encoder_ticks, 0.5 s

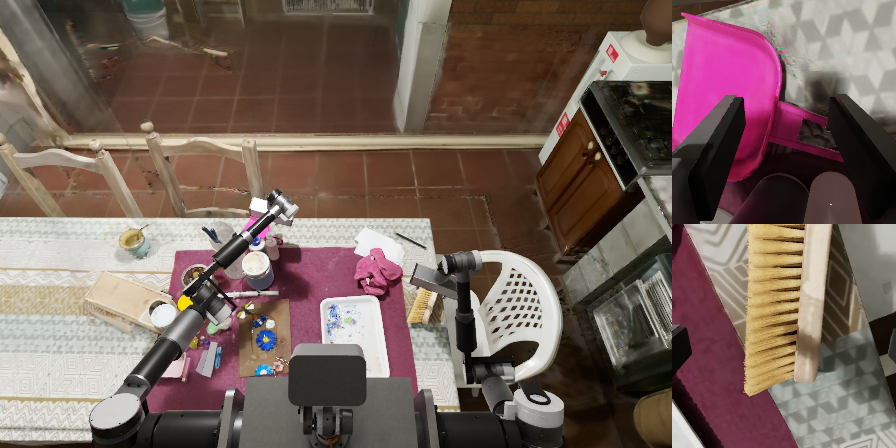R joints 130 -82 -97 -104 9 132 29, 462 -324 150, 18 -7 -98, -37 -93 0, 82. L joints -146 -97 140 -46 -16 84 -29, 760 232 115, 31 18 -93, -15 -96 -24, 33. Camera -85 -9 1349, 56 0 -83, 0 -100 0
3525,1117,945,868,2145,3551,2382,82,391,943,3642,1523,1865,3009,1716,33

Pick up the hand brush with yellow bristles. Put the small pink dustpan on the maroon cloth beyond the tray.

3527,1111,943,875,2137,3549,2392,81,385,946,3657,1550,1847,2984,1720,33
